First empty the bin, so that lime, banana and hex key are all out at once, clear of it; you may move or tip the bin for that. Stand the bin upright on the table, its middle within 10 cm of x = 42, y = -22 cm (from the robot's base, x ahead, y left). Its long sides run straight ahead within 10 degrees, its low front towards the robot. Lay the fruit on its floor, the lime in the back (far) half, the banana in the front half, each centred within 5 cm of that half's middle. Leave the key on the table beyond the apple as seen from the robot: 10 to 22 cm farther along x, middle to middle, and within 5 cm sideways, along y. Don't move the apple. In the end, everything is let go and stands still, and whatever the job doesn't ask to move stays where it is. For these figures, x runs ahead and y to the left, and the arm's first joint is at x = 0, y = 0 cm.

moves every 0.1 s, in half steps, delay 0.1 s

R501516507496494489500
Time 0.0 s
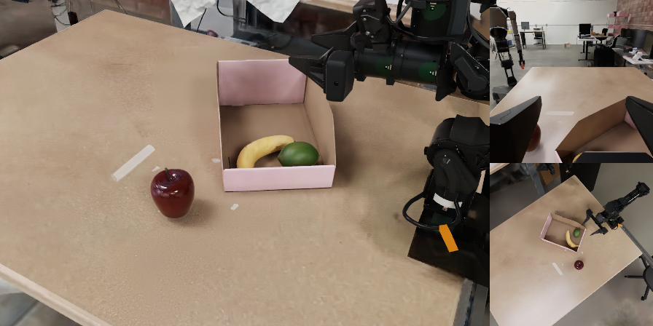C538 R524577421413513548548497588081

R505528513492488479500
R506540516488482473500
R505544518487480470500
R506544520488480468500
R505542518490480469500
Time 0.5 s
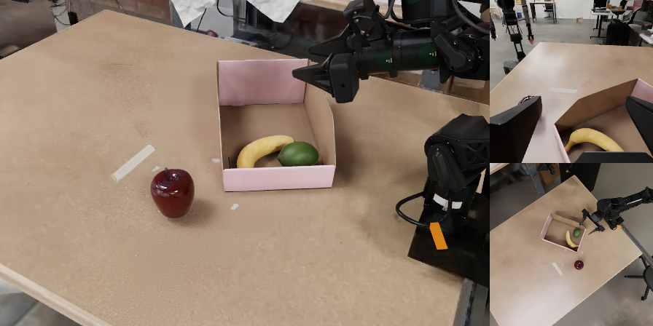C538 R525585425413533535536496593081

R507542519489480471495
R507540519489480471495
R507540519490480469495
R507542519488480468500
R506542520488482468500
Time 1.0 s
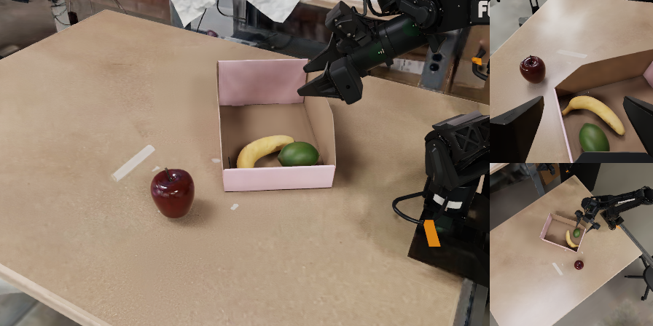C538 R526597430421559516519498598076

R508544521488482468500
R509546519488482468500
R511546520488482468500
R509544519488480468495
R508544521489480466495
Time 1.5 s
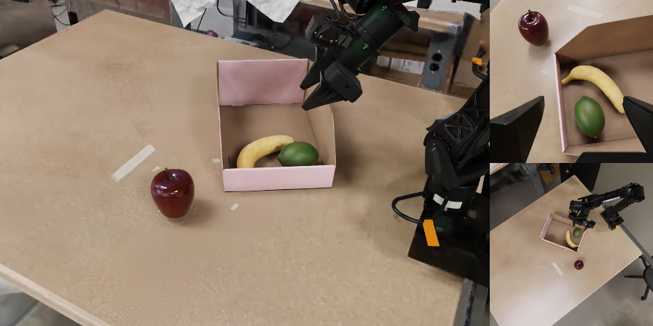C538 R527608435439579497503506600074

R508544521489482466500
R510544522488482468500
R507526514493488481500
R507522510494490484500
R506524511493490481500
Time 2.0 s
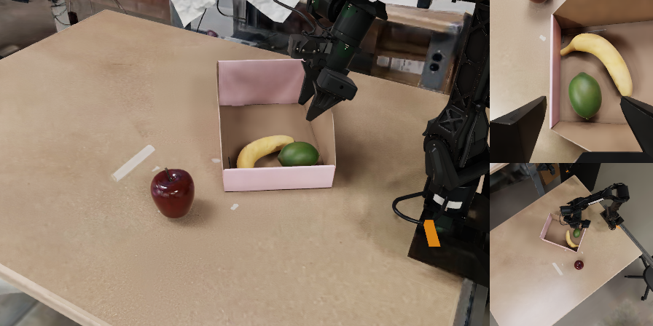C538 R529618439461590483490515598071

R506526511492490479500
R503516508495494487500
R502514505498494490500
R504514506498494490500
R504514506496494489500
